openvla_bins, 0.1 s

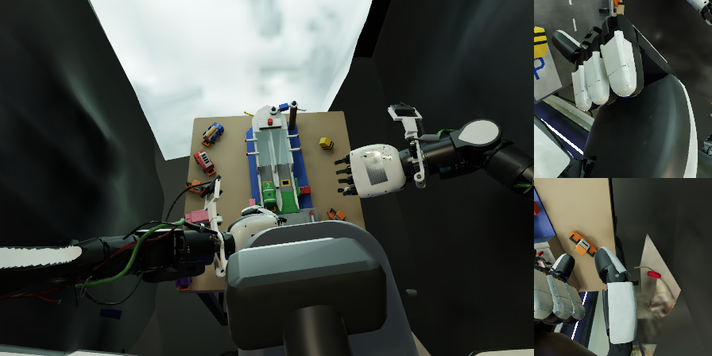R 205 20 732, 0 71 71, 100 -6 6, 26, tips 43 99 66, 46 47 71, 22 75 5, 35 74 -9, 46 75 -28. L -36 118 717, -2 49 87, 100 -3 4, 33, tips 39 -103 73, 39 -44 75, 22 -73 14, 35 -74 -2, 50 -73 -16. Camera 765, 1 -51 -86

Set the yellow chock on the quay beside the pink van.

128 128 128 128 128 128 85 128 128 128 128 128 128 128 128 128 128 128 128 128 128 128 129 132 133 128 128 128 107 128 128 128 128 128 128 128 128 128 128 128 128 128 128 128
